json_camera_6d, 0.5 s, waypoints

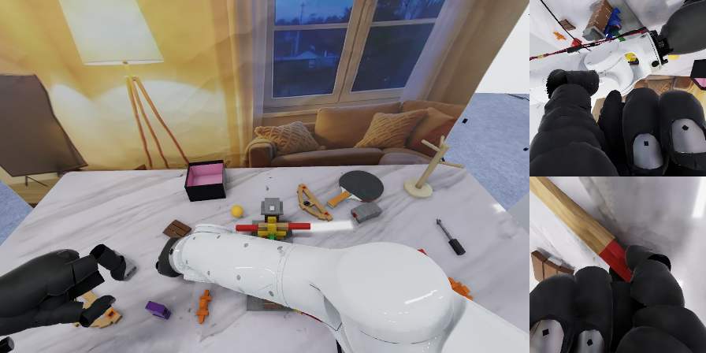R -224 245 627, 10 65 76, 75 45 -48, 12, tips -50 -119 188, -39 -137 194, -50 -116 104, -25 -109 113, -14 -106 107. L -222 163 336, 84 38 40, 6 -79 62, 20, tips -18 123 206, -7 139 204, -23 116 122, -2 109 119, 11 106 112. Camera 619, -2 -72 -69
{"right": {"position": [-0.224, 0.245, 0.627], "rotation": [0.653, -0.615, 0.442, 0.751, 0.450, -0.483], "gripper": 0.012, "thumb": [-0.050, -0.119, 0.188], "index": [-0.039, -0.137, 0.194], "middle": [-0.050, -0.116, 0.104], "ring": [-0.025, -0.109, 0.113], "little": [-0.014, -0.106, 0.107]}, "left": {"position": [-0.222, 0.163, 0.336], "rotation": [-0.543, 0.491, 0.681, 0.062, -0.785, 0.616], "gripper": 0.020, "thumb": [-0.018, 0.123, 0.206], "index": [-0.007, 0.139, 0.204], "middle": [-0.023, 0.116, 0.122], "ring": [-0.002, 0.109, 0.119], "little": [0.011, 0.106, 0.112]}}

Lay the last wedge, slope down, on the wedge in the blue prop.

{"right": {"position": [-0.224, 0.245, 0.626], "rotation": [0.657, -0.612, 0.441, 0.748, 0.455, -0.483], "gripper": 0.000, "thumb": [-0.050, -0.118, 0.188], "index": [-0.040, -0.138, 0.195], "middle": [-0.050, -0.116, 0.104], "ring": [-0.025, -0.109, 0.113], "little": [-0.014, -0.106, 0.107]}, "left": {"position": [-0.222, 0.163, 0.336], "rotation": [-0.545, 0.484, 0.685, 0.063, -0.791, 0.609], "gripper": 0.022, "thumb": [-0.017, 0.124, 0.206], "index": [-0.006, 0.138, 0.203], "middle": [-0.023, 0.116, 0.122], "ring": [-0.002, 0.109, 0.119], "little": [0.011, 0.106, 0.111]}}
